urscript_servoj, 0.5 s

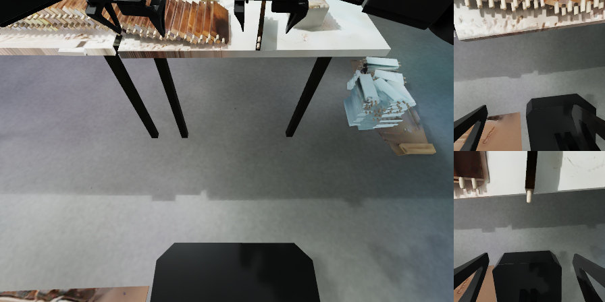R joints -85 12 87 -69 -84 -61 77, 705 -62 119, 24 -2 -97, -7 -100 0, 99. L joints 82 -37 -80 85 79 39 -82, 674 220 131, 24 -3 -97, -12 -99 0, 99. Torso joints 140. Base. Camera 219 27 382, 50 0 -87, 0 -100 0
servoj([-1.4908, 0.2049, 1.5116, -1.2029, -1.4639, -1.0665, 1.3518]) # right
rq_move(2) # right
servoj([1.4277, -0.6511, -1.3879, 1.4809, 1.3761, 0.6885, -1.4353]) # left
rq_move(3) # left
set_torso([0.140])
set_base([0.000, 0.000, 0.0000])

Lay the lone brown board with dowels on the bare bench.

servoj([-1.5243, 0.1670, 1.5735, -1.1446, -1.5874, -1.0536, 1.2715]) # right
servoj([1.4892, -0.6341, -1.4954, 1.4498, 1.4826, 0.6731, -1.3580]) # left
set_base([0.000, 0.000, -0.0005])
